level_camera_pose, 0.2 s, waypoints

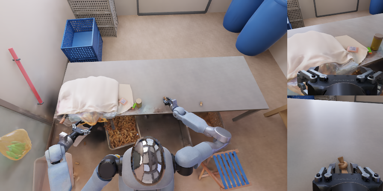R 216 1267 601, -26 61 74, 94 0 33, 38. L -443 1031 279, 29 56 77, 93 1 -36, 103. Camera 1273, 0 89 45, 100 0 0
R554817400474561574594500533038 L389758320529556577593501464103

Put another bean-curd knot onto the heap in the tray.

R554813399474562574594500533000
